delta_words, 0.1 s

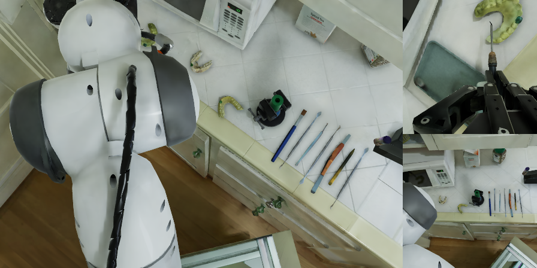R -225 1033 538, 10 93 36, -3 36 -93, 9. Camera 1107, 0 97 24, 100 0 0

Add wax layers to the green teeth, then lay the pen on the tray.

R right 1 down 1 away 2 tipaway 2 ccw 21 tipright 8 close 9
